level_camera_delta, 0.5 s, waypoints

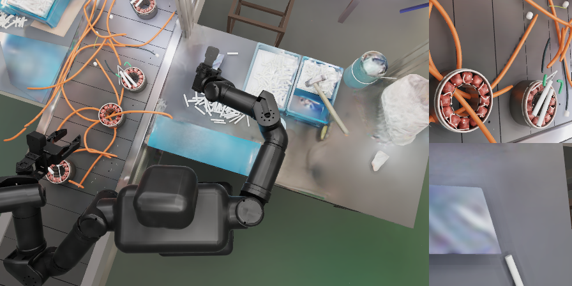R -11 1239 527, 15 81 56, 93 7 -36, 54. L -560 1072 178, 26 70 67, 93 2 -37, 55. Camera 1268, 0 99 14, 100 0 0

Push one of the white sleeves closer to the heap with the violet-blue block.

R500503501500500500522 L500500500500500500499
